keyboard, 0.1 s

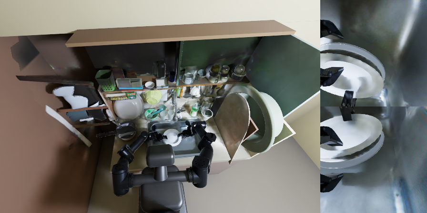R 207 1302 604, -61 79 -5, 79 61 6, 60. L 30 1301 577, 61 78 13, 77 -62 17, 61. Camera 1343, -1 78 63, 100 1 0

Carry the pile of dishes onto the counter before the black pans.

R> x12 L> x13
